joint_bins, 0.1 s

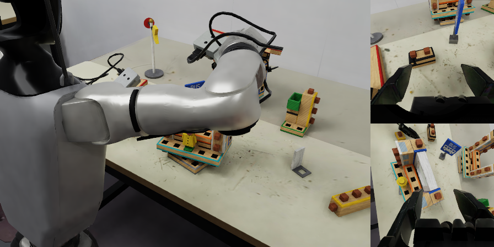R joints -98 -89 77 -7 49 20 54, 320 -143 202, 36 50 -79, 93 -16 33, 50. L joints -49 64 -71 -15 -74 2 42, 350 108 59, 87 -21 -44, -29 -95 -10, 80. Camera -253 -467 541, 67 49 -55, 59 -81 0

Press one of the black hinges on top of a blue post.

128 128 128 128 128 128 128 157 126 119 130 142 122 129 128 254
